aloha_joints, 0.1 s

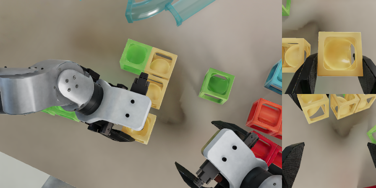R joints -6 -57 5 -44 33 49 43, 200 -82 74, 26 72 -65, 94 -34 0, 82. L joints -46 57 -43 -39 -40 61 -36, 196 21 53, 2 -62 -78, -100 -6 2, 45. Camera 126 -17 678, 19 8 -98, 39 -92 0
[-0.808, 0.989, -0.743, -0.682, -0.697, 1.072, -0.628, 0.55, -0.107, -0.995, 0.083, -0.770, 0.574, 0.856, 0.750, 1.00]

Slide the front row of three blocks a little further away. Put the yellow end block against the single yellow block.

[-0.774, 0.954, -0.829, -0.622, -0.613, 1.007, -0.605, 0.00, -0.107, -0.995, 0.083, -0.770, 0.574, 0.856, 0.750, 1.00]
